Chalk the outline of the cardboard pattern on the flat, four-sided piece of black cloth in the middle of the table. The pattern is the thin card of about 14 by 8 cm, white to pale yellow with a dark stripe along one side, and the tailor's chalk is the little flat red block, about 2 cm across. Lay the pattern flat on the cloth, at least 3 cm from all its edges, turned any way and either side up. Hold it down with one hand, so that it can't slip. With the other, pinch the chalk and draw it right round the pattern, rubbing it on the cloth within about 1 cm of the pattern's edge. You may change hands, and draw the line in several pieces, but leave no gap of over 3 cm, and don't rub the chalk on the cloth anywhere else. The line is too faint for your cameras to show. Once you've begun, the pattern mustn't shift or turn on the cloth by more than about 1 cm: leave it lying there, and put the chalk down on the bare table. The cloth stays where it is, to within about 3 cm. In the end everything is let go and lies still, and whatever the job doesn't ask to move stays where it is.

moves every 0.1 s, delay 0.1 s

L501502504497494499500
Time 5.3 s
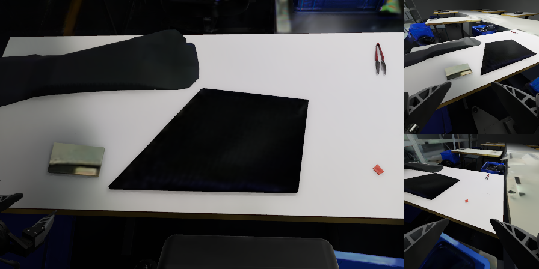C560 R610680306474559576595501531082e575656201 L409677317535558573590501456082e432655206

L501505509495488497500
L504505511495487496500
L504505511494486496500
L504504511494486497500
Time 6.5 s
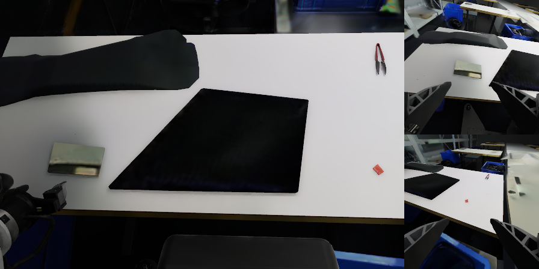C560 R610680306474559576595501531082e575656201 L410680329506568573599486505082e427654209

L508520506484479493500e462490523
L508521505484479493500e476506532
L508518507485479494500e484514538
L507515508486480494500e485513541
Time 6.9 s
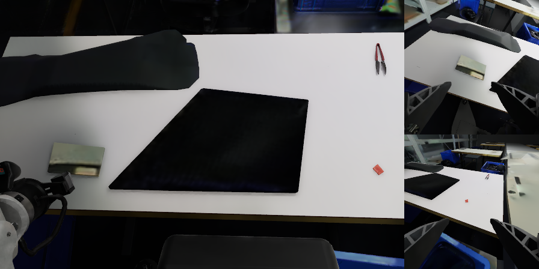C560 R610680306474559576595501531082e575656201 L411685332496576565594481529082e416652216

L506513509488481495500e482508541
L505510510490482496500e480502539
L504507511493486496500
L502506511494487496500
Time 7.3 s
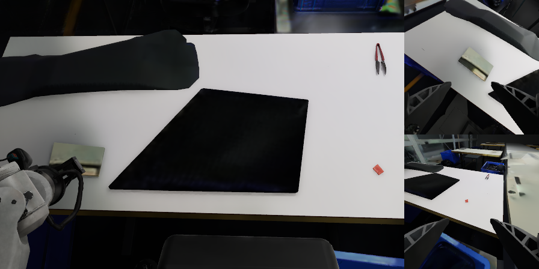C560 R610680306474559576595501531082e575656201 L413689336486585551582481554082e410654230

L502507511494486497500e483493533
L502507512494486497500e479488533
L501507510493486497500
L502507511493486496500
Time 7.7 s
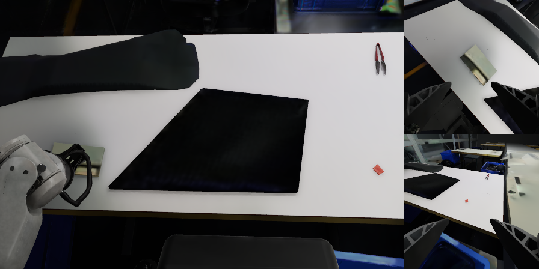C560 R610680306474559576595501531082e575656201 L414692340481590539567483572082e404650244

L501507511494486497500e471465535
L498507510494486498500
L500507510493486497500
L501507511494486497500e489472534
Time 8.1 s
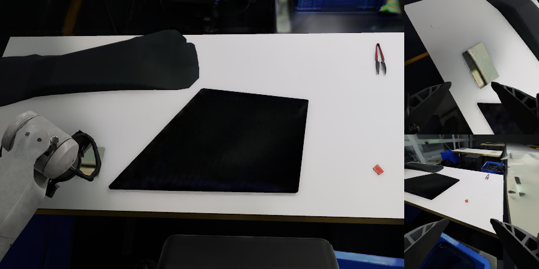C560 R610680306474559576595501531082e575656201 L416695344480595526550487585082e397641258

L498506511494486498500
L499507510494486497500
L500506511494485497500
L500506511494486497500e502482529
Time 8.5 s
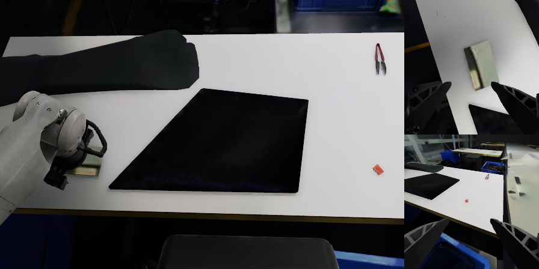C560 R610680306474559576595501531082e575656201 L417698348481597513531493595082e395633270

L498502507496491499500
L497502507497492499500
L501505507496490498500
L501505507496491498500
